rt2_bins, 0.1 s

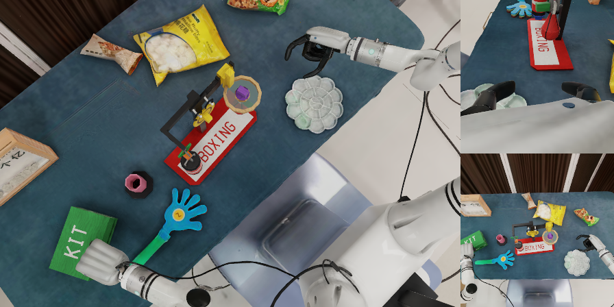R 427 -260 123, 3 88 -48, 100 1 7, 59, tips -1 91 129, -12 142 148, -18 69 92, -34 75 80, -51 77 69. L 411 429 66, 17 6 -98, 95 27 18, 31, tips -1 96 120, 17 125 146, 20 69 88, 37 74 78, 53 77 69. Camera 256 158 1052, 13 -14 -98, -69 -73 1

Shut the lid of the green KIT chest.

0 128 128 128 128 128 128 98 128 128 128 128 128 128 128 128 128 128 128 128 128 128 128 127 128 127 128 128 128 161 128 128 128 128 128 128 128 128 128 128 128 128 128 128 128
